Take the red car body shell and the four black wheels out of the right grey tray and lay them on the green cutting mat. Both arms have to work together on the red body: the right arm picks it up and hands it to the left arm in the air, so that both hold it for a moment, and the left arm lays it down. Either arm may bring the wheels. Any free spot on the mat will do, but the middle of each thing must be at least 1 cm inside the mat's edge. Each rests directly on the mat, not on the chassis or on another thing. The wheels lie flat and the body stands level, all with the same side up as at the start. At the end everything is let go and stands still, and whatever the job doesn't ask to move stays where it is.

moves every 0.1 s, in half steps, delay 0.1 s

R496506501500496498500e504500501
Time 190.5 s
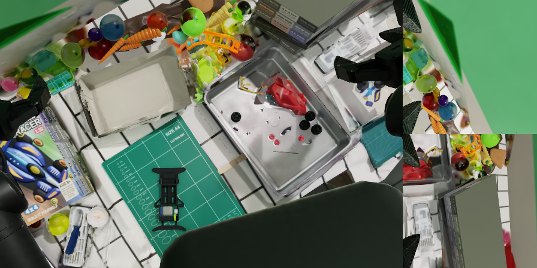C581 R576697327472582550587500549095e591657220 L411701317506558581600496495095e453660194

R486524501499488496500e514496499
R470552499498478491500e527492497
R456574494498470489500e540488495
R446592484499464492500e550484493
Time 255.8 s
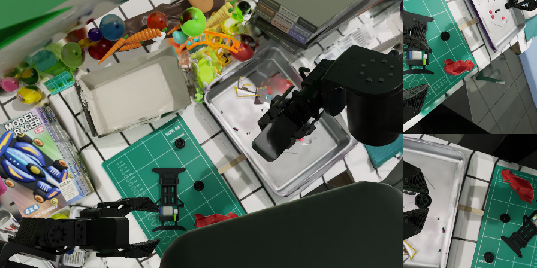C581 R538724285486598485426499567023e619622273 L481723239566575501502499400054e429639160

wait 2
R489506502500504500490e491508502
R458526507502514502490e469530504
R415548509501526506490e440558505
R384566499501534508490e413580500
R368574486501540508490e393592486
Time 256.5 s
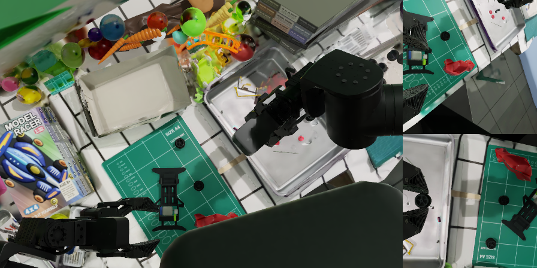C581 R525732289481598490439496580023e609630273 L481723239566575501502499400054e429639160

R366574463497542506490e381594472
R378568445494542501490e377584459
R398554435494538497490e387570453
R422538435495528495490e409550455
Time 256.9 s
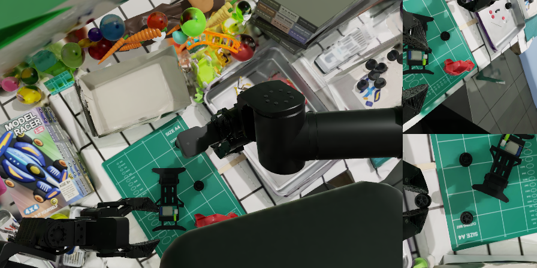C581 R504745282479598496466497594023e590645268 L481723239566575501502499400054e429639160

R450522450494516497490e441530469
R478508478496506499490e474512485
R494502497
hold
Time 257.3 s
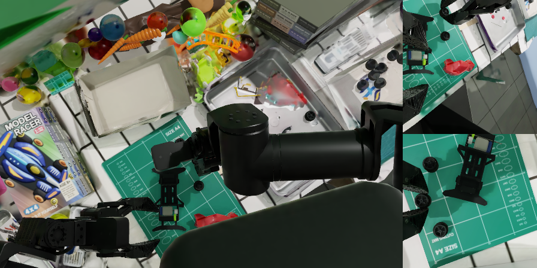C581 R498748276480598494473500596023e581650264 L481723239566575501502499400054e429639160

hold
hold
R498500500500500500514
R498500500500500500513
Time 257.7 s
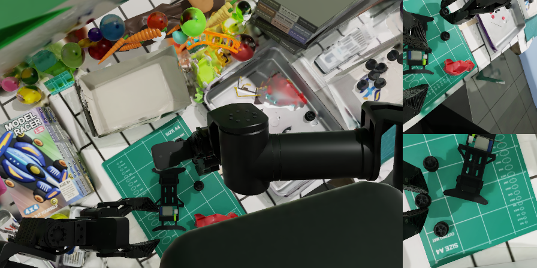C581 R498748276480598494473500596024e580650264 L481723239566575501502499400054e429639160

R500500500500500500511
R500500500500500500505
hold
hold
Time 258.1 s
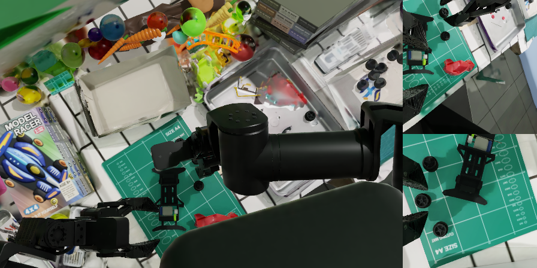C581 R498748276480598494473500596035e582649264 L481723239566575501502499400054e429639160

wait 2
R511474504
R523446508500498502500
R554432526501494504500
R584434540501492506500
R584450540501494504500
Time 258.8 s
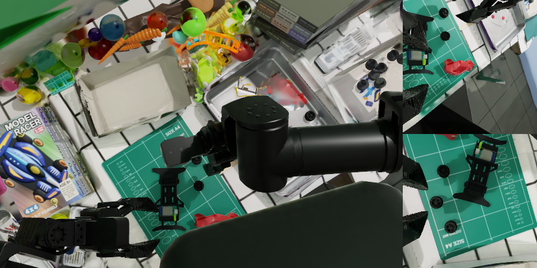C581 R506737278478597492469500595035e591645267 L481723239566575501502499400054e429639160

R567462533502496502500
R534478514
R513492508
hold
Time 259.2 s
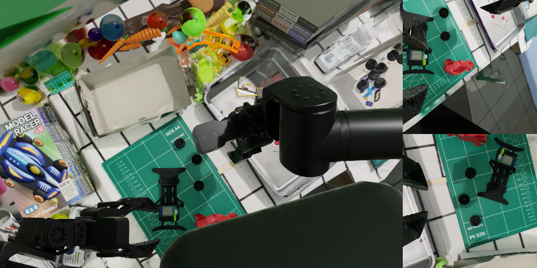C581 R515732282477597493468499595035e602640269 L481723239566575501502499400054e429639160

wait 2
R500500502e502498500
R505506507498500502500e509498498
R517514517497500504500e517494495
R532522526497498504500e526492493
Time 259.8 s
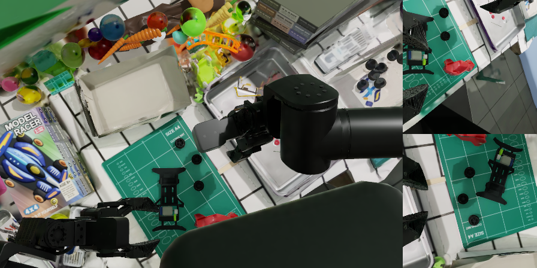C581 R515733284475596491467500594035e604639269 L481723239566575501502499400054e429639160

R545530533e532488490
R556532539500498502500e535486488
R566532541497496506500e541482485
R580532541497496504500e546480484
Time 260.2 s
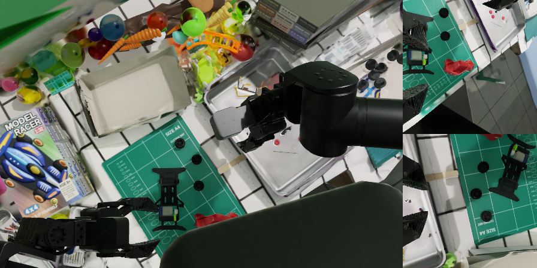C581 R523738290471595489463500593035e610636267 L481723239566575501502499400054e429639160

R592530541498498502500e544478484
R597526536498496502500e544476484
R606520534500494502500e544474484
R608514530500494502500e542472483
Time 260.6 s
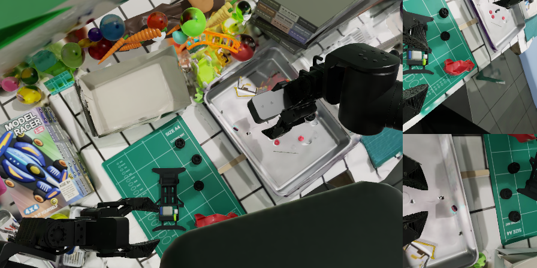C581 R540742297468594486458499591035e618632264 L481723239566575501502499400054e429639160

R607508524498494502500e537472484
R602504519498494500500e533474486
R591500513500496500500e529476487
R578498508500496500500e525480488
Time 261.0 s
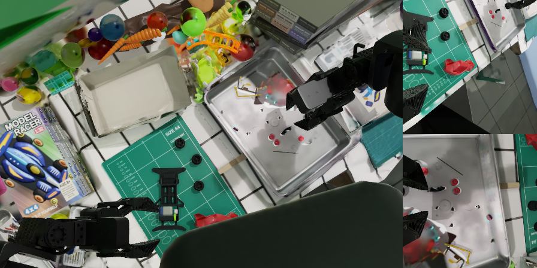C581 R558742301467593483453499588035e625627262 L481723239566575501502499400054e429639160

R560498507e518484493
R538498505e509492496
R516500501e505496497
R506500499
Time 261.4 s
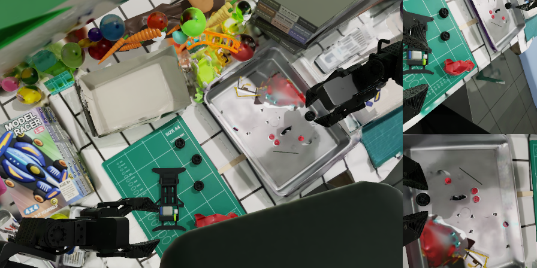C581 R565741302467593483453499588035e627625260 L481723239566575501502499400054e429639160

R504502499
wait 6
R500504500
R500506500
R498510500
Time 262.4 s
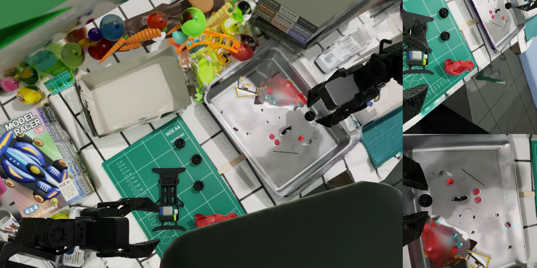C581 R566742302467593483453500588035e627625260 L481723239566575501502499400054e429639160

R496510499
R496510499
R498508500
R498510500
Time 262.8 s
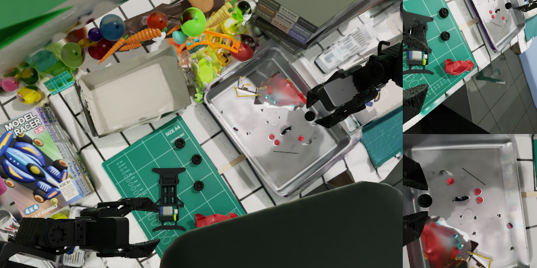C581 R566744302467593483453500588035e626626260 L481723239566575501502499400054e429639160

R498510500
R496510499
R498508500
R498510500
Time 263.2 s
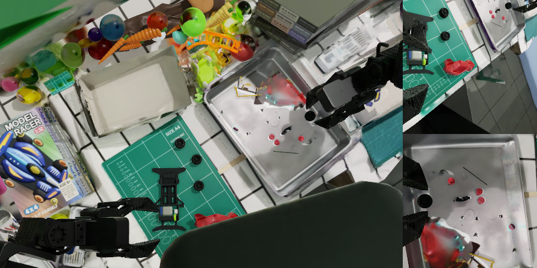C581 R566746302467593483453500588035e626627260 L481723239566575501502499400054e429639160

R498510500
R496510499
R496508501
R496508501
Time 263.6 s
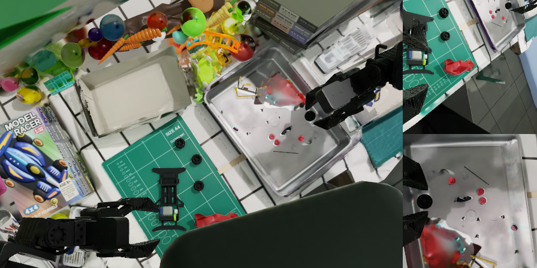C581 R567748301467593483453500588035e625628261 L481723239566575501502499400054e429639160

R498506502
R498502502
hold
R496500501
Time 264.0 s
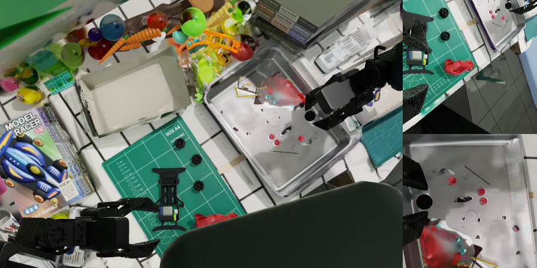C581 R567749301467593483453500588035e624629261 L481723239566575501502499400054e429639160

R496500501
hold
hold
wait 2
R500500500500498500475
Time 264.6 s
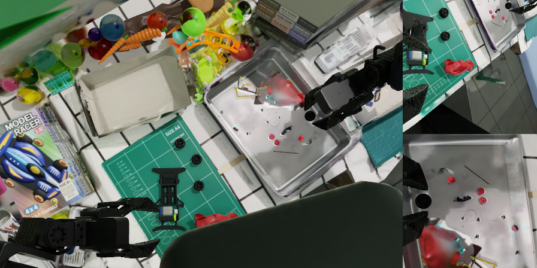C581 R566749301467593483453500588035e624629261 L481723239566575501502499400054e429639160

R500500500500498500475
R500500500500500500480
R500500500500500500488
R500500500500500500488
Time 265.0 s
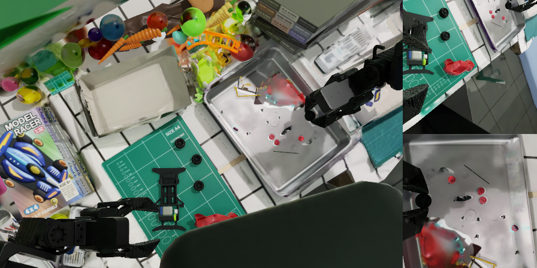C581 R566749302467593483452499588023e625628261 L481723239566575501502499400054e429639160

R500500498500500500488
R495476495
R488452490
R464440475
R444442459
R429442444
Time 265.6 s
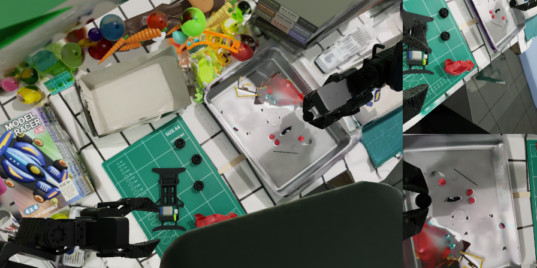C581 R559739297468593483453499588023e628625259 L481723239566575501502499400054e429639160

R429444444
R429444446
R428444448
R443454457
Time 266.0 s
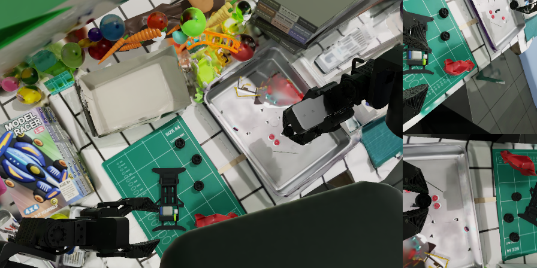C581 R546728287468593484453500588023e630623258 L481723239566575501502499400054e429639160

R454466465
R477484480
R490494490
hold
